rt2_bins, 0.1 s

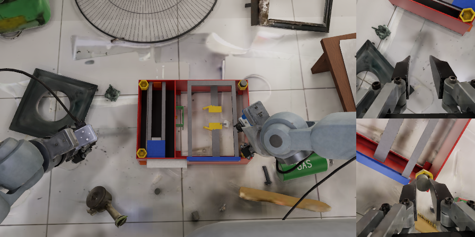R 335 -136 138, 12 7 -99, 50 -87 0, 17. L 359 283 210, 41 -29 -87, -85 -46 -25, 24. Camera 105 62 1183, 30 -1 -96, -2 -100 0

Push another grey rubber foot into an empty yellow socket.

0 128 128 128 128 128 128 255 128 128 128 128 128 128 195
